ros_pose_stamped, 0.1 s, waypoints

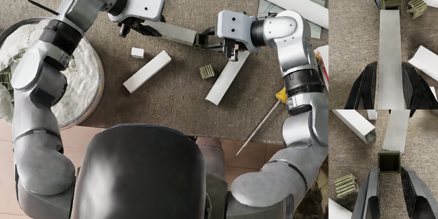R 293 -78 49, -2 80 -61, 100 3 0, 21. L 309 17 54, -14 -70 -71, -98 18 1, 25. Camera 89 -9 816, 7 0 -100, 9 -100 0
right_pose: {position: {x: 0.2928, y: -0.0780, z: 0.0493}, orientation: {x: -0.624, y: -0.643, z: -0.311, w: 0.317}}
right_gripper: {position: 0.0211}
left_pose: {position: {x: 0.3094, y: 0.0169, z: 0.0545}, orientation: {x: 0.594, y: -0.707, z: 0.241, w: 0.298}}
left_gripper: {position: 0.0247}

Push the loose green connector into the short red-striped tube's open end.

right_pose: {position: {x: 0.2936, y: -0.0772, z: 0.0443}, orientation: {x: -0.624, y: -0.648, z: -0.305, w: 0.313}}
right_gripper: {position: 0.0000}
left_pose: {position: {x: 0.3099, y: 0.0165, z: 0.0546}, orientation: {x: 0.593, y: -0.706, z: 0.244, w: 0.300}}
left_gripper: {position: 0.0000}
